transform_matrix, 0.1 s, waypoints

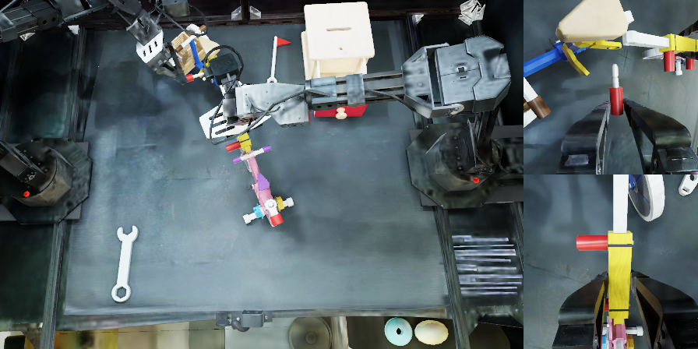R 71 16 126, 28 12 -95, 35 -93 -2, 21. L 185 137 137, -31 -54 -78, -82 -26 50, 13. Camera -290 -27 914, 30 0 -95, -3 -100 -1
right matrix: 0.892 0.354 0.279 0.071 0.332 -0.935 0.125 0.016 0.305 -0.018 -0.952 0.126; gripper: 0.021
left matrix: 0.476 -0.824 -0.307 0.185 -0.799 -0.260 -0.542 0.137 0.367 0.504 -0.782 0.137; gripper: 0.013

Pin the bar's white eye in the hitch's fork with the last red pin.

right matrix: 0.891 0.360 0.278 0.071 0.339 -0.933 0.121 0.017 0.303 -0.013 -0.953 0.124; gripper: 0.000
left matrix: 0.474 -0.825 -0.307 0.184 -0.800 -0.258 -0.542 0.137 0.368 0.502 -0.782 0.137; gripper: 0.000
